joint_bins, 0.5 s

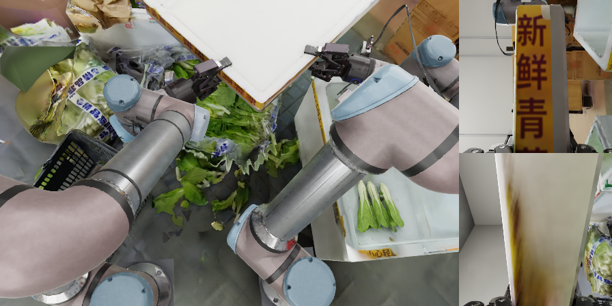R joints 42 -57 89 -31 -27 91, 569 -277 534, 34 94 1, 0 1 -100, 50. L joints 67 -77 119 -41 127 91, 543 -60 536, 51 -86 0, 1 0 -100, 50. Camera 72 3 1272, 31 -7 -95, -8 -100 5

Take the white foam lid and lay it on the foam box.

128 128 128 128 128 129 30 128 128 128 128 128 128 234
